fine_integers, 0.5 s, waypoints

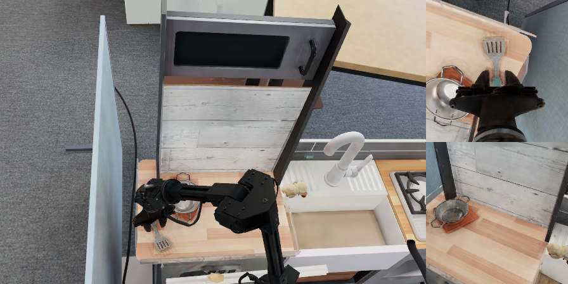R 209 231 42, 0 -4 -100, -29 96 -4, 26. Camera -196 252 913, 59 -17 -79, -11 -99 13
20905,23111,4181,4661,-31002,619,2634

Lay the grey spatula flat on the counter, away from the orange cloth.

21062,23145,926,4583,-31099,486,2662
